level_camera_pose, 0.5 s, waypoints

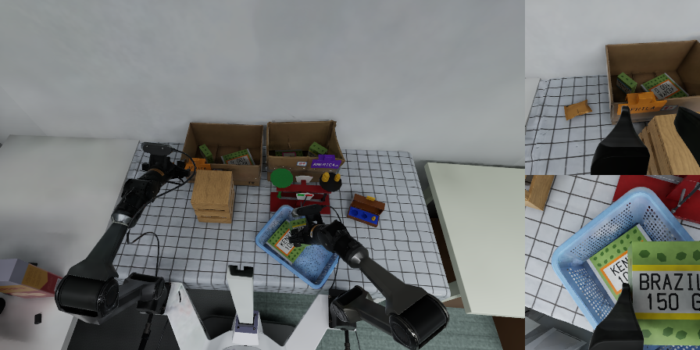R 153 901 348, -19 91 36, 96 9 27, 66. L -267 759 537, 13 57 81, 99 0 -16, 48. Camera 1026, 1 84 54, 100 -2 0
R538725337481591536596509527066 L433690384513557581599500484048

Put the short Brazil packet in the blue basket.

R545746332487592538595501531024 L433690384513558581599500484048
